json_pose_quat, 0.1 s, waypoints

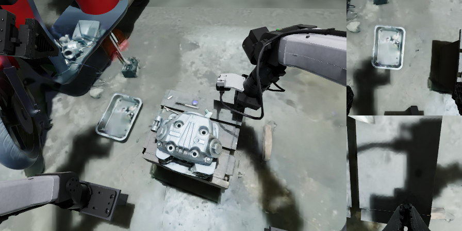R 360 -106 335, -9 22 -97, 99 -10 -12, 6. L 271 359 620, 47 0 -88, 0 -100 0, 94. Camera 56 -19 849, 41 20 -89, 21 -97 -12
{"right": {"position": [0.360, -0.106, 0.335], "rotation": [0.114, -0.739, -0.662, -0.040], "gripper": 0.006}, "left": {"position": [0.271, 0.359, 0.620], "rotation": [0.001, -0.971, -0.002, -0.240], "gripper": 0.094}}

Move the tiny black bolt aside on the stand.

{"right": {"position": [0.360, -0.103, 0.329], "rotation": [0.113, -0.734, -0.667, -0.055], "gripper": 0.000}}
